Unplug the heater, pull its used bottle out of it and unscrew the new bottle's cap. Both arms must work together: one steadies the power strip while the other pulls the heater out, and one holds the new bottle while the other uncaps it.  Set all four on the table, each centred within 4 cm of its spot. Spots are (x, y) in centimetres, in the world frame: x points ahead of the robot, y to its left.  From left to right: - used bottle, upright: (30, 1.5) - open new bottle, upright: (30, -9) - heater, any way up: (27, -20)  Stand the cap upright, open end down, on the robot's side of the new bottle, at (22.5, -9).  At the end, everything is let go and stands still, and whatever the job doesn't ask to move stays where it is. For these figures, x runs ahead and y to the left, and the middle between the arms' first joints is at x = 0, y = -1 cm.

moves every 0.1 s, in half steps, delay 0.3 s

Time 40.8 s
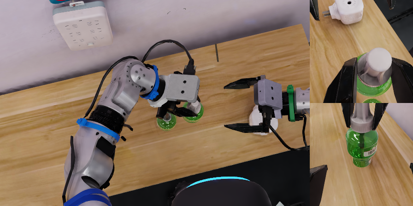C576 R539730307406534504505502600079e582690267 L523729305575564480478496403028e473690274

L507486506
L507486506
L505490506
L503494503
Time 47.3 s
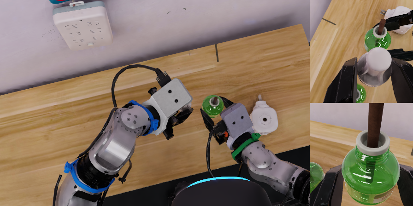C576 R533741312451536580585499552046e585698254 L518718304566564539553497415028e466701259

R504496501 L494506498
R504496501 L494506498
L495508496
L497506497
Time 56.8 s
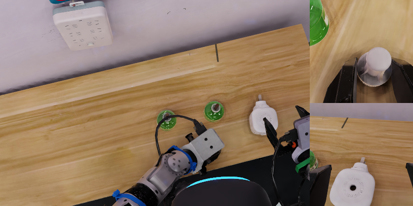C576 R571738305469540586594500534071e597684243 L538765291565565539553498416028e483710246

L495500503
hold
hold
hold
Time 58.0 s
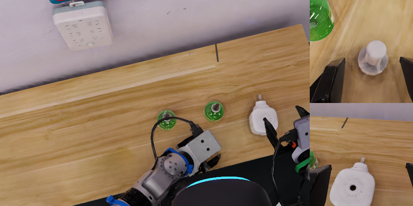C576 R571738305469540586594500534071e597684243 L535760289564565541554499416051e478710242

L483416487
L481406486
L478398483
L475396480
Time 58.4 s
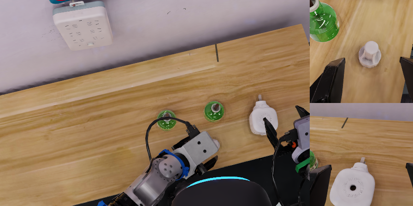C576 R571738305469540586594500534071e597684243 L532749287564566540554500416051e474710240

L484432485
L492468493
L496494499
hold
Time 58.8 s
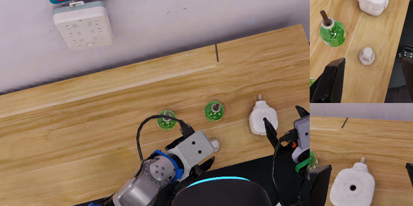C576 R571738305469540586594500534071e597684243 L528733284565565541554499416051e471709239

hold
hold
hold
hold
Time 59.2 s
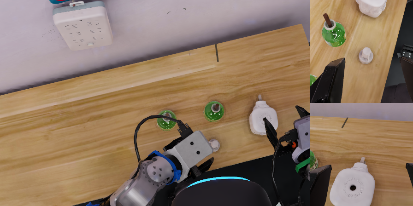C576 R571738305469540586594500534071e597684243 L528732284564565540554499416051e471709240

hold
hold
hold
hold
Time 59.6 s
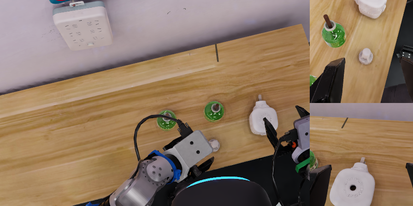C576 R571738305469540586594500534071e597684243 L528732284565565540554498416051e470709240

hold
hold
hold
hold
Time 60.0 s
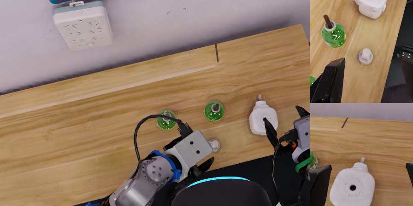C576 R571738305469540586594500534071e597684243 L528732284565565540554498416051e470709240

hold
hold
hold
hold
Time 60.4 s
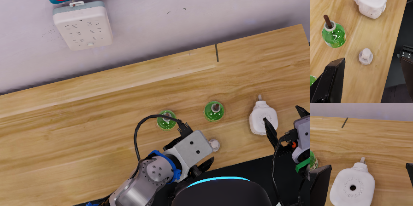C576 R571738305469540586594500534071e597684243 L528732284565565540554498416051e470709240

done
